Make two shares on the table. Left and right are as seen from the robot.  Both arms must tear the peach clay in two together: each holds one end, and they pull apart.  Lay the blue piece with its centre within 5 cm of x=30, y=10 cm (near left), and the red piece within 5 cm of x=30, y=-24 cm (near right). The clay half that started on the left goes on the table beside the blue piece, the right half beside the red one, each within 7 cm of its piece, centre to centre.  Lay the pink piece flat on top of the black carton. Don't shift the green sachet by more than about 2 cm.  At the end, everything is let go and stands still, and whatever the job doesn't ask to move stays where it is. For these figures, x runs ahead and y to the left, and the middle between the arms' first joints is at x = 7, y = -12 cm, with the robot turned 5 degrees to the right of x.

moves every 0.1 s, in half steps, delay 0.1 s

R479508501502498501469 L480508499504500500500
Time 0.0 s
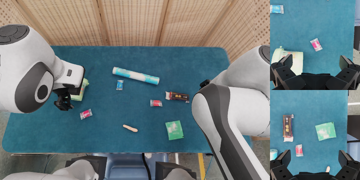C568 R562635287499600499491498400085e553549170 L438635295500600496493496400085e428548180

R459516502503496499469 L462514501509500500500
R418532504503490499472 L422530500507500499500
R394542504503488499481 L400538500
R377548506500488500489 L383544503
R377552511500488500500 L381546506
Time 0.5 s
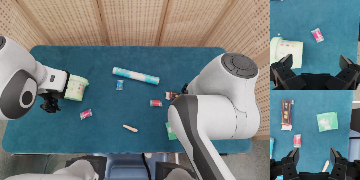C568 R545641287500600500499500400055e554548172 L422641295501600500494500400085e428549179

R374550512500488500500 L380546504
R374550512500488500500 L378546503
R373548509500488500500 L378544505
R372548511499488502500 L379544506
R373550509499488502500 L384544506
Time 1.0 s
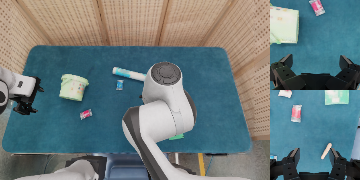C568 R512654289500600500511500401054e552543188 L390653296501600500494500400085e427544191

R373548509500488500500 L391542505
R375548510500486500500 L420530505
R375550510501486498500 L445520504
R374550512500488500500 L479508506
R374550512500488500500 L495502502
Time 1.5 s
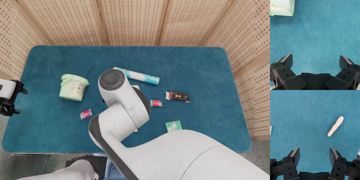C568 R479667290499600500524500403054e544542213 L369661296500600500493500400085e423541206

R372550511498488499500
R374550512501488498500
R374554512501486498500
R377556511501486498500
R390566511499490497500
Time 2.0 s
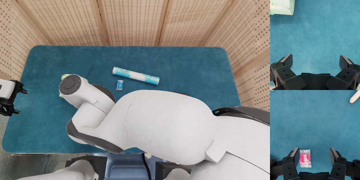C568 R446680292499600500536500407054e532553241 L368661296501600500493500400085e422541207

R401572512501492498500
R436562509
R459548507
R485520504
R494506504
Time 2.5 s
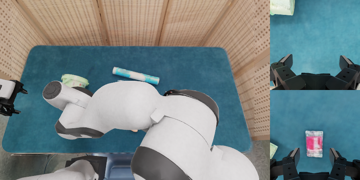C568 R428695293500600500540500409054e519568253 L368661296501600500493500400085e422541207

hold
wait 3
R500522500
R501542498
R498556499
R496552503
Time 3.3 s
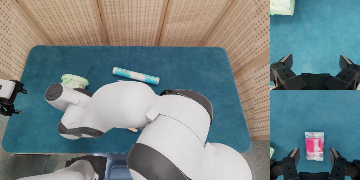C568 R428701293501600500540500409054e517570254 L368661296501600500493500400085e422541207

R496532505500498500460
R497520501500498500460
R497508501500500500460
R497502501500500500460
R497502501499500502466
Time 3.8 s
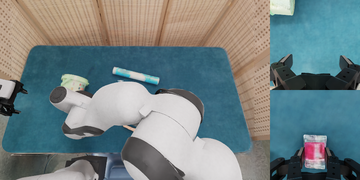C568 R428707293501600500541500409035e515574257 L368661296501600500493500400085e422541207

R498502499500500500466
R498502499500500500466
R502488501 L519502511501508498475
R505472503 L538504523499516497475
R527438504 L576510544497530492479
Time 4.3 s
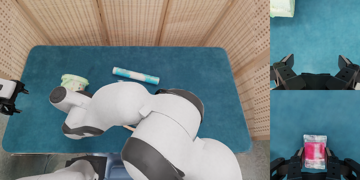C568 R428705294501600500541500409035e517571255 L372661298502600500487500401071e422541209

R547416505499502502490 L595512555496540489489
R588426512499508502490 L610514567495544487500
R615448516497512501490 L610512567495544488500
R631480519497514501490 L612512568495544488500
R627490522499514502490 L613512569494544490500
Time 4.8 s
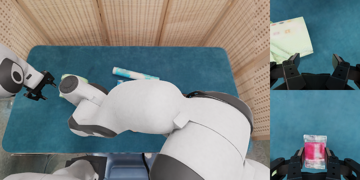C568 R451690299501600500533499406035e530558248 L401664314511599494449500414060e424541220

R627498518502514501490 L613514569492544489500
R627498518501514503490 L612514571491546491500
R628496520499516502490 L610514571489546490500
R627498522499516502490 L609512569488544492500
R625498523500514500490 L611510570488544492500
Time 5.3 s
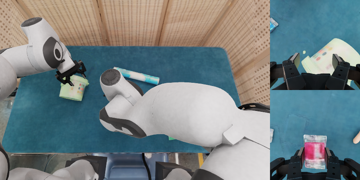C568 R481690304501600499520499402035e541550241 L429667330513597482420500440060e431544239

R625500521502514501490 L611512570489544495500
R627498522502514501490 L612516568487544494500
R627498522501514503490 L612522568487546496500
R625498521499514502490 L605546554486546497500
R625498523500514500490 L601566540487544500500
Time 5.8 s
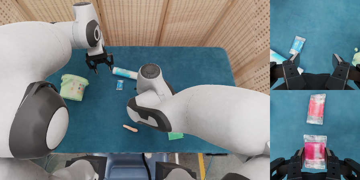C568 R515690311500600500506500400035e549546235 L460672346507594467402500479060e443556260

R626498524500514500490 L573594511489538499500
R627500522500514500490 L550604493491534500500
R626502524502514501490 L521582484496518500500
R625504523502514501490 L513558491499506502500
R616516523499512502490 L502522496
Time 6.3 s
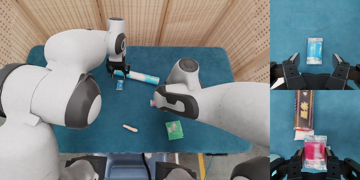C568 R549690317501600500492500400035e557546235 L476694346497591459400500506060e453570274

R608526524499510502490 L498506499
R575532519 L496502503
R548530512 L496502503
R513516504 L497502501
R503504504 L497502501
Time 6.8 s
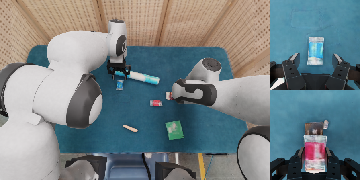C568 R570696321500600500486500401035e564549242 L476696346497591459400500506060e453571275

hold
hold
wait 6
R501514498 L499518493500502500500
R501528498 L501536485500504500500
R503532499 L502548479
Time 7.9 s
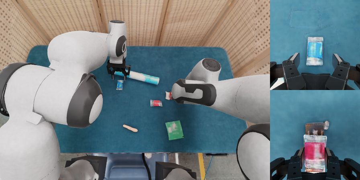C568 R570697321500600499486499401035e564550243 L476698345496591459400499507060e453571275

R501526503 L503542481
R500510504501500498518 L501524489501500498460
R500504504501500498518 L500514491501500498460
R497492501500500500518 L500506496500500500460
R496482500500500500512 L501502498500500500460
